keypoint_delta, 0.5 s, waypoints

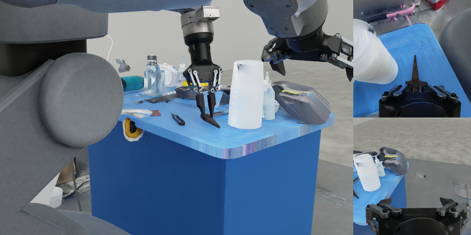R 231 130 699, 40 58 71, 87 0 -49, 103. L 74 272 976, 11 93 -36, -95 -1 -31, 17. Camera 295, 0 27 96, 100 0 0

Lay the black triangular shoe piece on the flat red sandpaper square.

L501465501520499505487498494
